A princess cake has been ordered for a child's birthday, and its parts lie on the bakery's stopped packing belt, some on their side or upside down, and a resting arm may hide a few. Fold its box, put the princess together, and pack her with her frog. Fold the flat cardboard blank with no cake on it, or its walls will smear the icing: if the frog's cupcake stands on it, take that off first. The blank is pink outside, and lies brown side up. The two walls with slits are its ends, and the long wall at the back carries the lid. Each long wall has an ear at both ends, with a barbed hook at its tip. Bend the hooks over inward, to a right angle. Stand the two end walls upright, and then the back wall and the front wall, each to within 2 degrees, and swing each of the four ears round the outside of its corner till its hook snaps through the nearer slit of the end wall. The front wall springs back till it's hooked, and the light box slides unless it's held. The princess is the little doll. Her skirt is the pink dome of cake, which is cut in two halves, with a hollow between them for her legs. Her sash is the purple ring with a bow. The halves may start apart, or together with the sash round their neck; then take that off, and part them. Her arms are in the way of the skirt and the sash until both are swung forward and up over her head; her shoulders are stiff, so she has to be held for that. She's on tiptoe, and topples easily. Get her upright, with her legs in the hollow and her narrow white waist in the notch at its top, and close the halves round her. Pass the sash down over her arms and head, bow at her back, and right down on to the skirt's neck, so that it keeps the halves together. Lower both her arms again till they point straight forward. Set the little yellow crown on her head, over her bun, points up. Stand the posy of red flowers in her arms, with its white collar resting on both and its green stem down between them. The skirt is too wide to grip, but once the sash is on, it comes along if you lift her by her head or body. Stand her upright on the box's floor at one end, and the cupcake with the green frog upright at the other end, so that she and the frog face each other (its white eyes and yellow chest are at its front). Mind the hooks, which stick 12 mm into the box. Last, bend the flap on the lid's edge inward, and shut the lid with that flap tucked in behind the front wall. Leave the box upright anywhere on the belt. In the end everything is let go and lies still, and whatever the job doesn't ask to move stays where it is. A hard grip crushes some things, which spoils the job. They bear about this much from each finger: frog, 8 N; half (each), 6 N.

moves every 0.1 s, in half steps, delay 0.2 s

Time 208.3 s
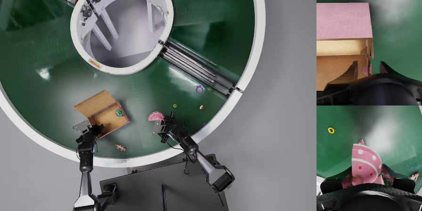C587 R507767239475596511470503405051 L410776235472587540413495450036

R471562472494470505500
R472566474493472504500
R473568475494472502500
R475572474493470501500
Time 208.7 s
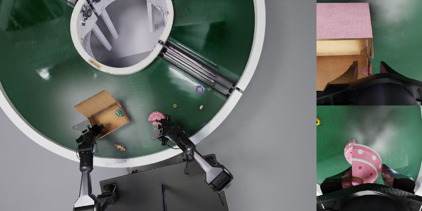C587 R505775235472596507488504401051 L410776235472587540413495450036

R478570474491470502500
R480558477491476502500
R482550479491482502500
R483542480491488502500
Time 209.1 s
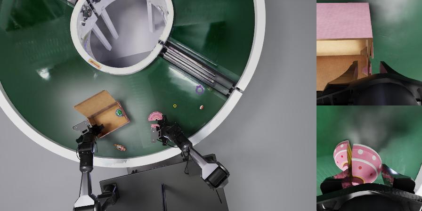C587 R503785232472596502505504400051 L410776235472587540413495450036

R484538482491492502500
R487534482491494502500
R488532484491496502500
R490530485490500501500
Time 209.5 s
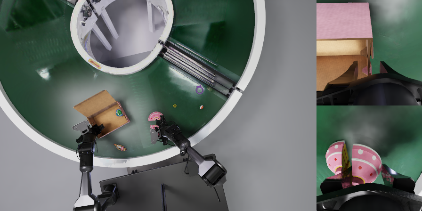C587 R502790232471596500513504401051 L410776235472587540413495450036

R490530485490502501500
R490530485490502501500
R491524484489502502500
R493518485489502502500
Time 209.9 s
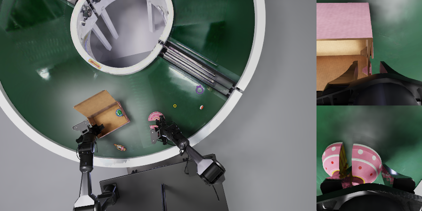C587 R501793231471596500515505401051 L410776235472587540413495450036

R493514485490502501500
R494514487490502501500
R494514487490502501500
R494512487490502501500
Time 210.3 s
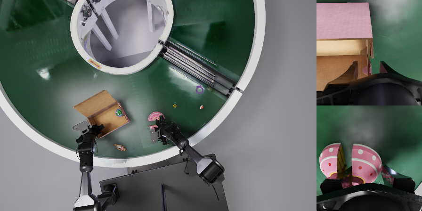C587 R501794231471596500515504401051 L410776235472587540413495450036

R495508488493502501500
R498504491
R499502493
R500502494
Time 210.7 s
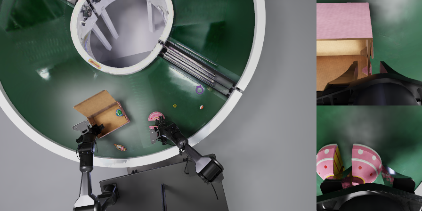C587 R500795230471596497514501401051 L410776235472587540413495450036

R502502496
R502502496
hold
R500500497500500500512
R500500500500500500512
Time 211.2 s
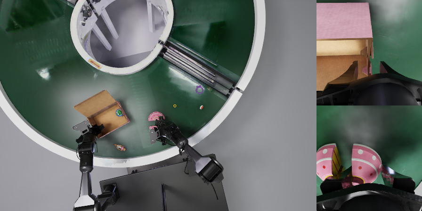C587 R500795230470595497514501401051 L410776235472587540413495450036

R500500500500500500506
hold
hold
hold
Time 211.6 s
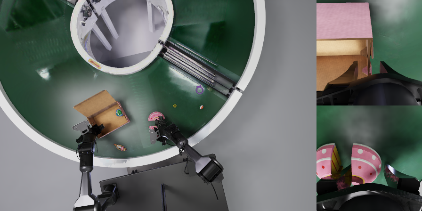C587 R500795230470595497514501401062 L410776235472587540413495450036

R500484500
R500468500
R500450500
R500438503
R496432501503504503500
R492430499503508503500
R467442486502516506500
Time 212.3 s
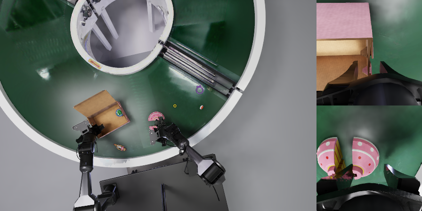C587 R500789229470595496514500401062 L410776235472587540413495450036

R444458472502520509500
R429474464504524510495
R420482463505526512495
R421482473507526515500
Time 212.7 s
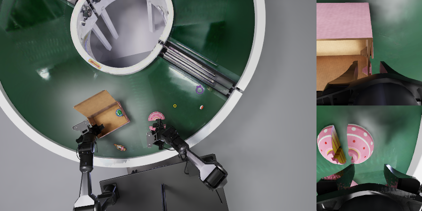C587 R495782225468595497506499400061 L410776235472587540413495450036

R418484476506526516500
R415486476506526516500
R411488474506528516500
R432488485507522515500
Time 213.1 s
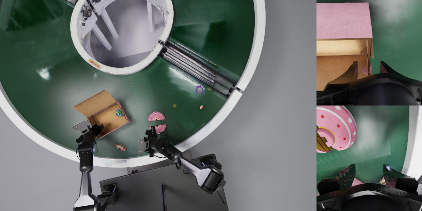C587 R484781217464593501494499400058 L410776235472587540413495450036

R430486487509522516492
R423484485509522516493
R409480478509524519500
R427478489510518518500
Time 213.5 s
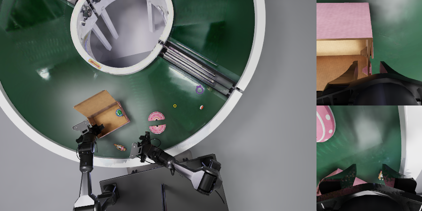C587 R474782210462592506482499402053 L410776235472587540413495450036

R429478488510518518500
R430478490510518518500
R426476488509518519500
R438474493509512519500
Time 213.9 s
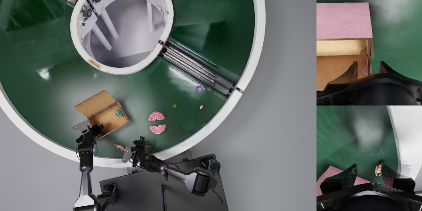C587 R465783205461591512471500404051 L410776235472587540413495450036

R445476498509510519493
R448476501509508519493
R450476501509506519500
R453474501510504518500
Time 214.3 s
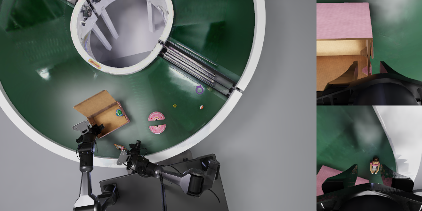C587 R459785202460590516463500407047 L410776235472587540413495450036

R456470504510502518500
R460468506510500518500
R460468506510500518500
R461468504510500518500
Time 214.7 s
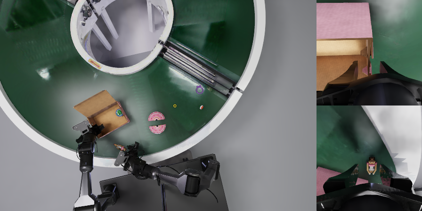C587 R456787200460590518459500409045 L410776235472587540413495450036

R460470503510502518500
R463466506509500516500
R467464508509498516500
R470462511509496516500
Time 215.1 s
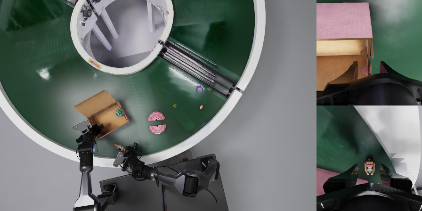C587 R454788199460589520456500410045 L410776235472587540413495450036

R474462510509496516500
R474462510509496516500
R474462510509494516500
R478466508508496512500
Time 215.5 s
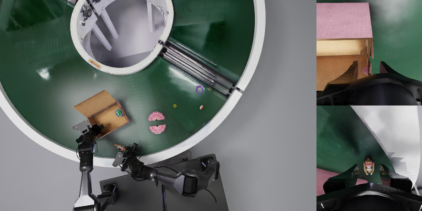C587 R453788199459589520456500410045 L410776235472587540413495450036

R484472506505498509500
R490478504502498506500
R496486501
R498494501
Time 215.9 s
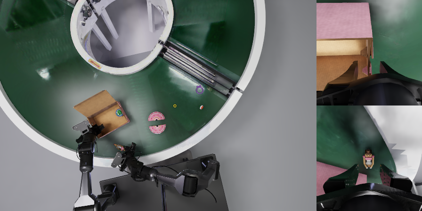C587 R450785200455586522457501410045 L410776235472587540413495450036

hold
hold
hold
R490504506
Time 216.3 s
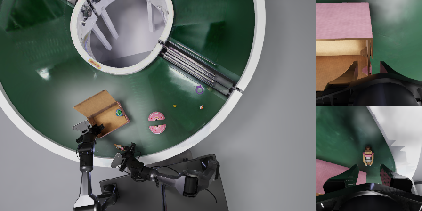C587 R450784200454586523458501409045 L410776235472587540413495450036

R478506514
R470512521
R473524524500500497500
R488540516
